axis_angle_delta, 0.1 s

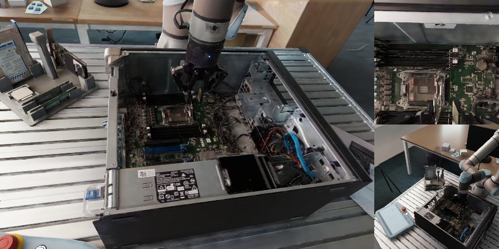R 343 -17 101, 0 0 -100, 0 100 0, 28. Camera 766 -171 493, -63 22 -75, 19 97 13

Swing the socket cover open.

position: 0.1 3.8 -0.2; rotation: 0.78 -0.63 0.05 0.1; gripper: 2.8
